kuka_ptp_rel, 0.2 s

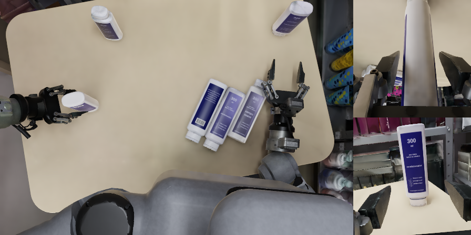R joints -97 66 8 120 4 13 33, 400 -168 106, 100 1 0, 1 -100 0, 72. L joints 152 -28 -100 -111 148 5 -67, 227 386 94, 23 -60 -76, 94 35 1, 51. Camera 146 117 1045, 7 0 -100, 11 -99 0

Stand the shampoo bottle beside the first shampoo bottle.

R: GRIP(72.6)
L: PTP_REL {A1 -0.12, A2 0.01, A3 -0.04, A4 -0.02, A5 -0.01, A6 0.09, A7 0.05}
L: GRIP(52.4)
